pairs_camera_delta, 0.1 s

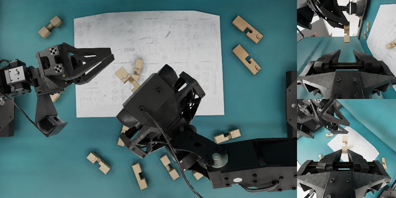R -14 -10 463, -50 -47 73, 70 -71 2, 19. L -84 -80 469, 97 -26 2, -1 2 100, 48. Camera 698, 0 -2 -100

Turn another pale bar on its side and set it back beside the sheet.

R: position x=+2 y=-5 z=+0 rotation rx=+0.2 ry=+0.0 rz=+0.1 grip=-19 | L: position x=+1 y=-1 z=-2 rotation rx=+0.0 ry=+0.3 rz=+0.0 grip=+1
